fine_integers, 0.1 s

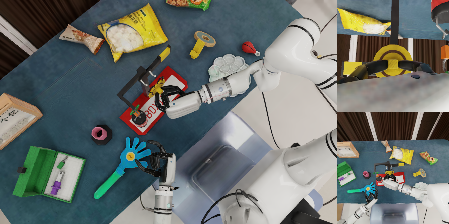R 434 17 222, 87 5 -50, -7 100 -3, 15, tips 2 103 114, -13 119 145, -18 69 92, -34 75 80, -51 77 69. L 340 186 103, 95 27 -16, 24 -96 -18, 69, tips 1 85 132, 16 145 147, 20 69 88, 37 74 78, 53 77 69. Camera 256 158 1052, 13 -14 -98, -69 -73 1
43442,1653,22164,-965,20908,123,1529,225,10272,11388,-1263,11877,14518,-1792,6945,9236,-3435,7471,8036,-5054,7690,6908,34032,18589,10287,-21915,-1026,-18194,6940,113,8477,13174,1577,14497,14703,2047,6871,8759,3712,7396,7794,5315,7747,6918

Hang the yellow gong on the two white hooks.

43336,1683,21935,-974,20946,139,0,224,10267,11399,-1262,11841,14508,-1791,6945,9235,-3434,7471,8036,-5054,7690,6907,34045,18598,10291,-21916,-1014,-18195,7700,108,8520,13142,1582,14436,14707,2047,6871,8759,3712,7396,7794,5315,7747,6918
